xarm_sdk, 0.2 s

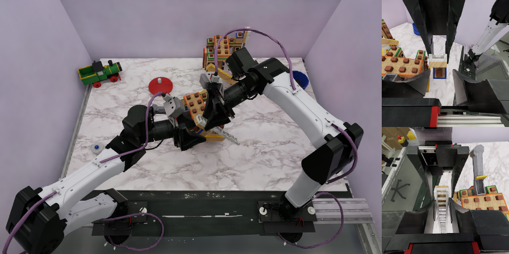R 227 -2 270, -35 84 -41, 93 26 -26, 31. L 212 17 245, 26 -96 -7, -93 -27 25, 60. Camera -107 49 848, 48 -1 -88, -1 -100 0
right.set_servo_cartesian([227.0, -2.4, 270.1, -148.2, -61.0, 77.2])
right.set_gripper_position(307)
left.set_servo_cartesian([211.6, 17.2, 244.6, 106.4, -75.1, -1.0])
left.set_gripper_position(590)

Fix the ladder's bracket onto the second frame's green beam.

right.set_servo_cartesian([226.9, -2.4, 270.2, -147.9, -60.9, 76.9])
right.set_gripper_position(0)
left.set_servo_cartesian([212.1, 17.3, 244.4, 105.2, -75.4, 0.2])
left.set_gripper_position(162)
